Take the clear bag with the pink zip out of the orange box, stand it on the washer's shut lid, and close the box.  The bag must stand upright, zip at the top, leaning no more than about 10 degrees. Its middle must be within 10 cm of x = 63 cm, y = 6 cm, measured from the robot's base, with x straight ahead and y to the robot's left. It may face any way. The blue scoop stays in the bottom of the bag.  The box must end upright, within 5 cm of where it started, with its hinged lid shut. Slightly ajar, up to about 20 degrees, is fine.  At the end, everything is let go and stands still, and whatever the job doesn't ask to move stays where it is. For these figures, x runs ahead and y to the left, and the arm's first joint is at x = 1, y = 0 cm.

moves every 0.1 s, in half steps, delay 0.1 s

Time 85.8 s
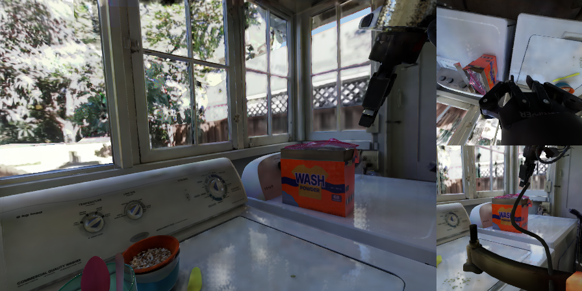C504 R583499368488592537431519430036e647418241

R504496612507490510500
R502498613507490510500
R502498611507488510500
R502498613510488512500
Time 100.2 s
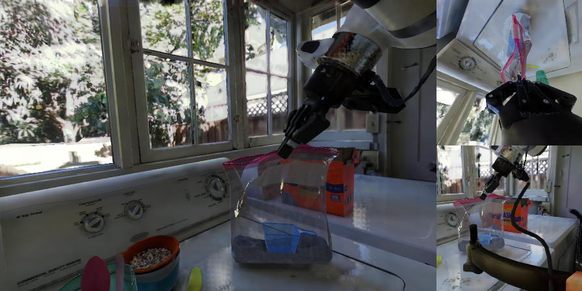C504 R532512355444582514497515401002e633418258

R501520496505496503498
R501520496506498505498
R503520495505498503498
R503518495
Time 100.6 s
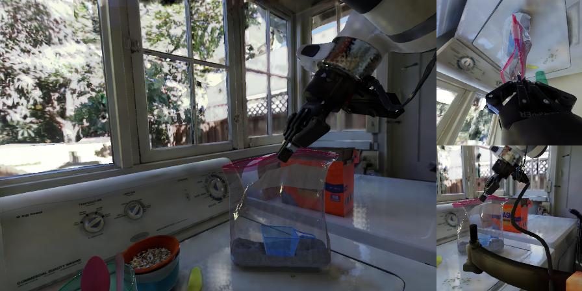C504 R531514355444581514498516401002e632418258

R505516494
R505516494
R505516494
R505516494
R505516494
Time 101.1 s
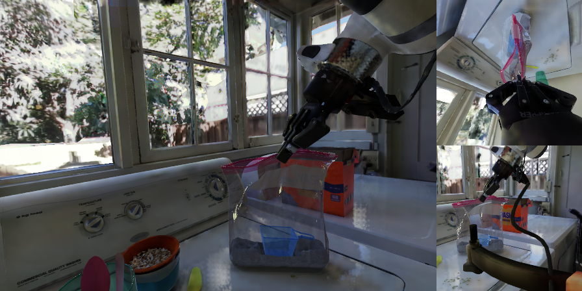C504 R531514355443581515498517401002e632419258

R505514494
R506512494
R505510494
R505508494
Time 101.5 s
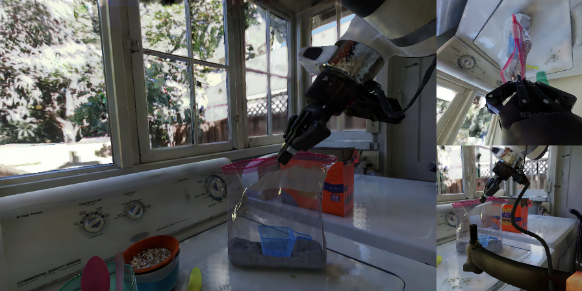C504 R531515355443580516498518402002e632419258

R505508494
R503506495
R503506495
R501504496
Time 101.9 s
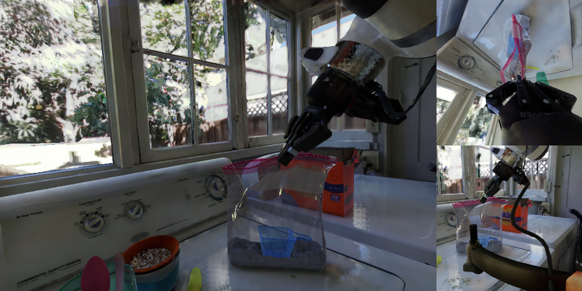C504 R532515354443581516498518402002e632419258

R501504496
R501504496
R501504496
R501504496
R501504496
R501504496
R501504496
R501504496
R501504496
R499504496498500501528
R499504496498500501528
R499502498498500501525
R493488504501500502515
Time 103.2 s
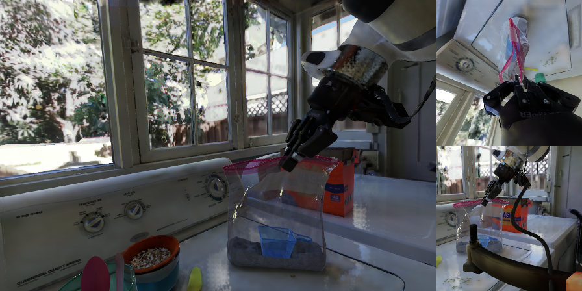C504 R533518353444581515498517401019e632419258

R490478509503500503506
R490478509
R492480507
R495486504
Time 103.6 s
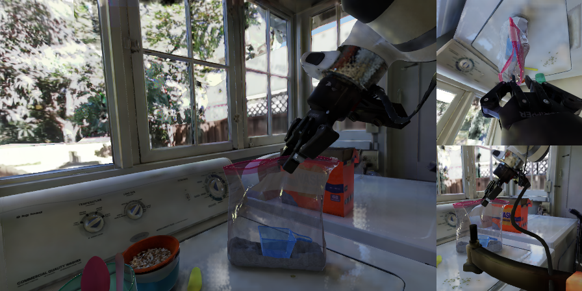C504 R532517354444581515498517402029e632419258

R498492501
hold
hold
hold
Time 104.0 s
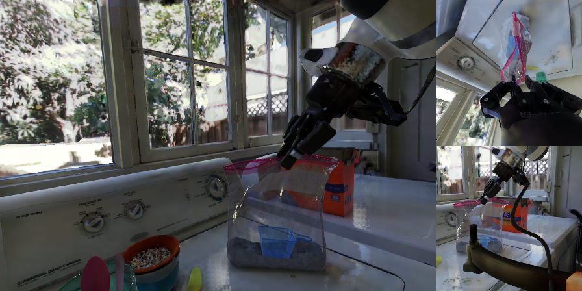C504 R532516354443581516498518402029e632419258

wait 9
R506476498
R508450498
R511428496
R515416495
R542412514
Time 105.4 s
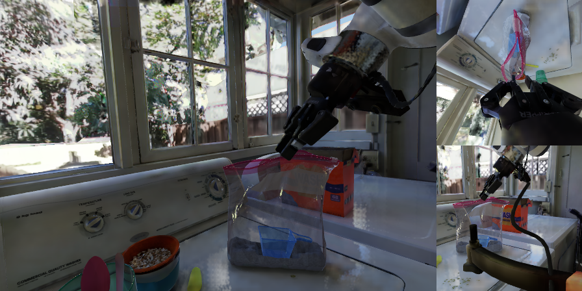C504 R532510353442580516498519402029e635418256

R567414533497504499500
R583438551496508499500
R590458559496510499500
R586478559497510497500
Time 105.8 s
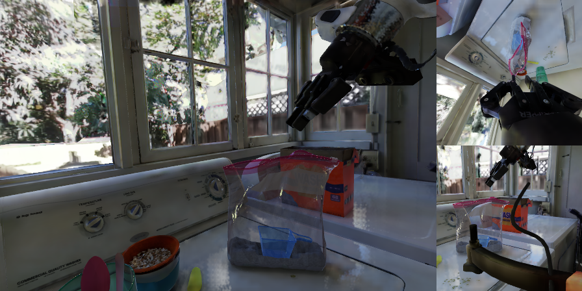C504 R541497357440578517496519402029e642418251

R581492558497508497500
R578498559497508499500
R576500560499508498500
R576502562498508501500
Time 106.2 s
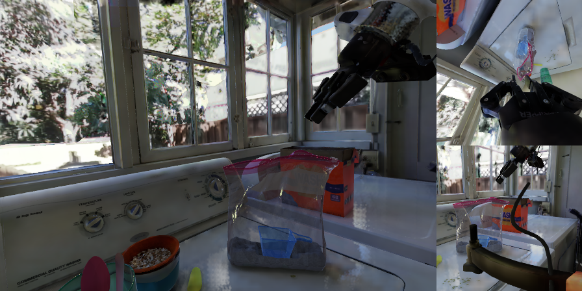C504 R553495365441578521490518402029e645418250

R576504562498508501500
R574504560499510503500
R573508565497510505500
R571512566497512505500
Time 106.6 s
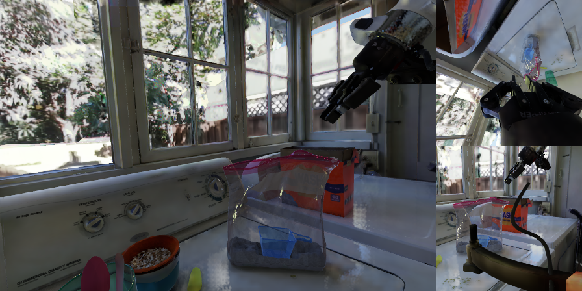C504 R565496373441577524484518403029e646418251

R570516568497512505500
R570520570497512503500
R570524574497514503500
R567524573499514503500
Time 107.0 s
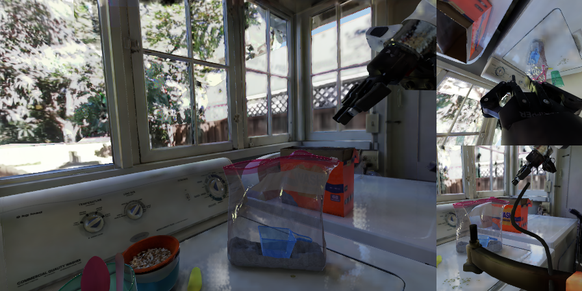C504 R576497380440575529476517404029e646418252

R568528575499514504500
R570530576499514504500
R570530576499514504500
R571532578499516503500
